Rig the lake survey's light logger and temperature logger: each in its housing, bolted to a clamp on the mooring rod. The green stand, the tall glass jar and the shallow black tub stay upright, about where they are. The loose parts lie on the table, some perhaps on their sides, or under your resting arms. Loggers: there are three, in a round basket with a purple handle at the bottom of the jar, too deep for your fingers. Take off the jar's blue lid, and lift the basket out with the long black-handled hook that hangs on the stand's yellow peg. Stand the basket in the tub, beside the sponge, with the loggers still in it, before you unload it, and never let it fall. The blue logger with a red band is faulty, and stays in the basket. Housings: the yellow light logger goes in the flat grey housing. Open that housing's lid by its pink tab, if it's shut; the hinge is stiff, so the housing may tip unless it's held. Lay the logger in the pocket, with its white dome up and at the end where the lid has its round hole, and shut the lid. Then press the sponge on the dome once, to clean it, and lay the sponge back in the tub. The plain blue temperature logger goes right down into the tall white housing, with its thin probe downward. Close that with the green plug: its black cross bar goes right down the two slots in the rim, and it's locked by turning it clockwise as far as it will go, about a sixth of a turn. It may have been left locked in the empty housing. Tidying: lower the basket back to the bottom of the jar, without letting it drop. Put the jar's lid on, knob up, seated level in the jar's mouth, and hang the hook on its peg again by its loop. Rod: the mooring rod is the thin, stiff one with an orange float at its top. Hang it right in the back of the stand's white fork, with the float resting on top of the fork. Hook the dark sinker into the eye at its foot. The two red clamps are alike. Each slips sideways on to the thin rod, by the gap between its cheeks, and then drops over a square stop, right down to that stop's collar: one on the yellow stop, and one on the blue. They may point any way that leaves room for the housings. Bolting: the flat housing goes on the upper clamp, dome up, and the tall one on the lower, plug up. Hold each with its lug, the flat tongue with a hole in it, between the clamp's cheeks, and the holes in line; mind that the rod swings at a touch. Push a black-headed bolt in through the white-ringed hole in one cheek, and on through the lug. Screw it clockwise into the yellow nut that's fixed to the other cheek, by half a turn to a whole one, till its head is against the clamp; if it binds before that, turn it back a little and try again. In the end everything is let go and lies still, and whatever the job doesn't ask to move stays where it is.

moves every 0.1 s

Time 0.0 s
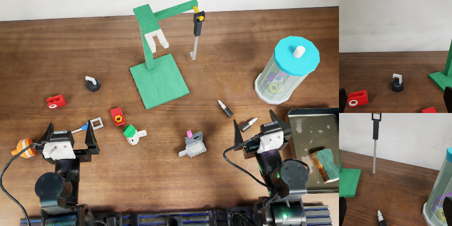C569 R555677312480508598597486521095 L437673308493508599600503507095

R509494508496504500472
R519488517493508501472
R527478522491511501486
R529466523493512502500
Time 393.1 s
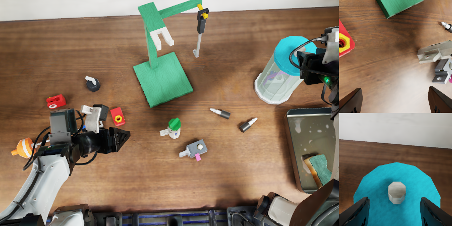C569 R592662350487552585599500515050 L463701310561568540579442479065

R500502500 L474485511486476501500
L474485511487476501500
L474486511487476501500
L474486511487475501500
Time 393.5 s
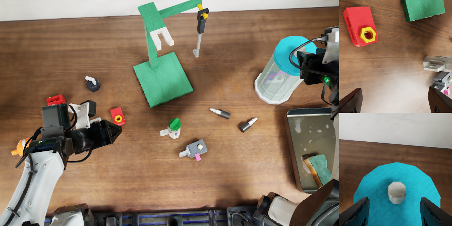C569 R592662350487552585599500515050 L458698311552575540580441506065

L474486510486475501500
L473487509486475501500
L473487509487475501500
L473490509487474501500
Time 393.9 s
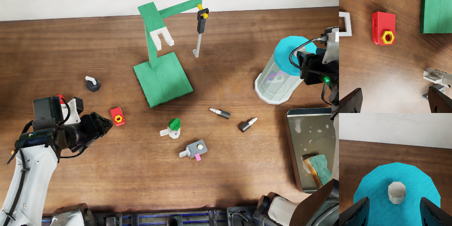C569 R592662350487552585599500515050 L452694312544581538576444533065

L473492508486474501500
L472492507485474502500
L471492507486474502500
L471493507487474503500
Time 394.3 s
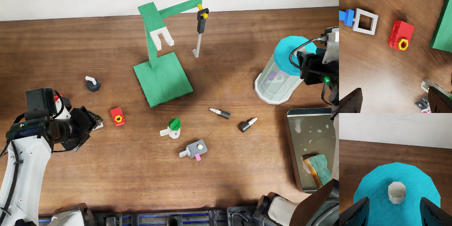C569 R592662350487552585599500515050 L445692313535587534565451558065

L471494506486473503500
L471495505486473503500
L470495505487473504500
L469496505487473504500
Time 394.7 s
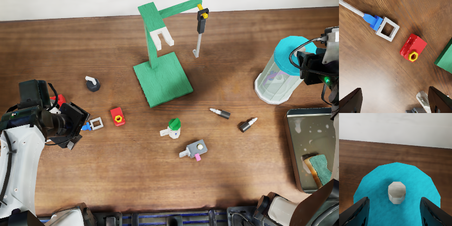C569 R592662350487552585599500515050 L439690313527592528550462578065

L469497504487472505500
L469499504488472505500
L469500503488472506500
L468501503488472506500
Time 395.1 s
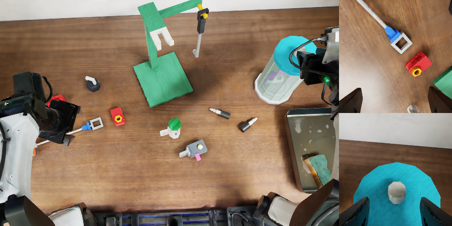C569 R592662350487552585599500515050 L432690314519596521529474592065

L468502502488472507500
L467504502488472508500
L467506501488472508500
L466508501489471509500
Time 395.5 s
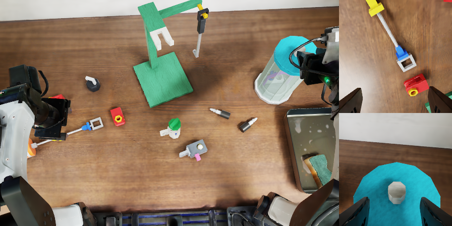C569 R592662350487552585599500515050 L425692315510599513506486599065

L466509500489471509500
L466511499489471510500
L466513499489472510500
L467514499490473511500
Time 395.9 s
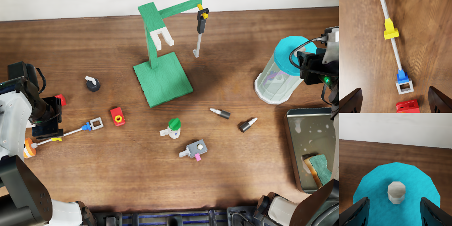C569 R592662350487552585599500515050 L418696315502600504482496598065

L469513499492476511500
L475509499494482509500
L481509499496488507500
L485509500498492506500
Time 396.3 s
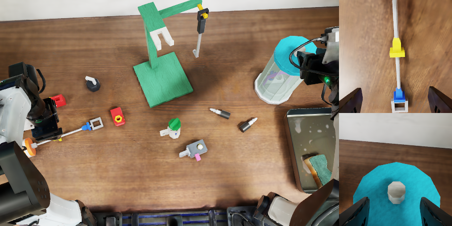C569 R592662350487552585599500515050 L413700315497600498467501594065

L487510500498495505500
L489512496497496504500
L491515494496497503500
L492516492495497503500
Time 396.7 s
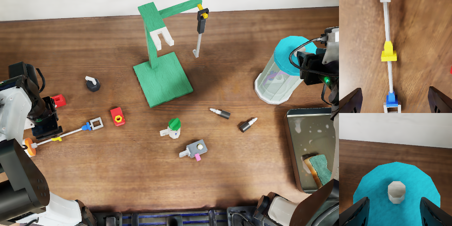C569 R592662350487552584599500515050 L412702316495600500466498594065

L493516491495497502500
L493514491495497502500
L493511491496498503500
L494509492496498503500
